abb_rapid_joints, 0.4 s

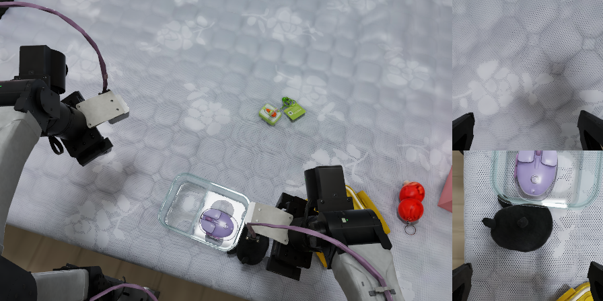R joints 21 77 53 -57 -23 -69, 205 -85 120, -1 41 -91, 100 2 0, 90. L joints 20 85 72 -63 6 59, 295 317 169, 27 -2 -96, -63 -76 -16, 78. Camera 81 -24 806, 37 11 -92, 28 -96 0
T_ROB_R: MoveAbsJ [20.6,77.0,52.8,-57.2,-22.8,-68.8], vmax, fine, tool0;
T_ROB_R: g_MoveTo 89.6;
T_ROB_L: MoveAbsJ [19.9,84.7,71.5,-62.5,6.1,59.4], vmax, fine, tool0;
T_ROB_L: g_MoveTo 78.1;

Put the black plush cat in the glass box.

T_ROB_R: MoveAbsJ [22.0,79.6,49.4,-52.8,-24.6,-72.1], vmax, fine, tool0;
T_ROB_L: MoveAbsJ [20.3,84.6,73.1,-62.1,6.6,59.7], vmax, fine, tool0;
T_ROB_L: g_MoveTo 79.0;
